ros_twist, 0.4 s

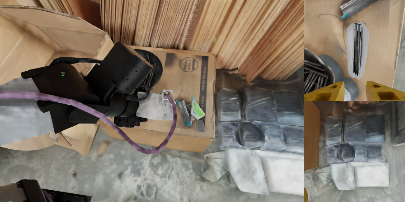R 271 -348 491, 46 2 -89, 3 -100 -1, 94. L 266 78 318, 41 -28 -87, -91 -4 -42, 20. Camera 63 5 735, 46 12 -88, 14 -99 -6

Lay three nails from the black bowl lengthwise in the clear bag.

finished: true
